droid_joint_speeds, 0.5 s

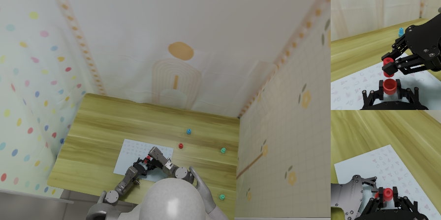R joints -4 12 -41 -112 -6 43 23, 323 124 90, 40 72 -57, 87 -50 -1, 18. L joints 39 16 3 -102 -6 -16 -25, 310 138 43, 82 -52 -25, -54 -84 0, 24. Camera 46 33 1300, 42 3 -91, 10 -99 2

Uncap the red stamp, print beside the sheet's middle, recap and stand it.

[-0.04, -0.01, -0.01, 0.33, 0.00, -0.35, -0.06, 1.00, 0.25, 0.08, -0.12, -0.02, -0.11, -0.21, -0.06, 1.00]
